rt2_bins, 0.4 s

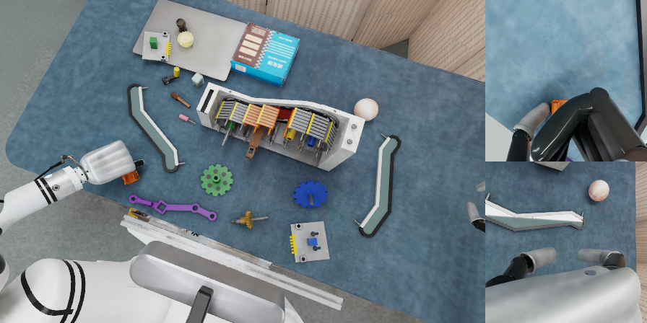R 349 -408 218, 44 40 -80, 88 -1 47, 25, tips 3 98 121, -8 122 145, -14 81 85, -30 80 74, -46 82 66. L 192 346 13, 0 1 -100, 72 -69 0, 43, tips 9 91 129, 27 129 146, 22 86 74, 40 82 70, 57 84 62. Camera 138 -5 751, 24 8 -97, 33 -94 1

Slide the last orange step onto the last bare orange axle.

0 128 128 128 128 128 128 178 128 128 128 128 128 128 128 128 128 128 128 128 128 128 128 127 129 127 128 128 128 255 128 130 126 128 125 127 128 128 128 128 128 128 128 128 128
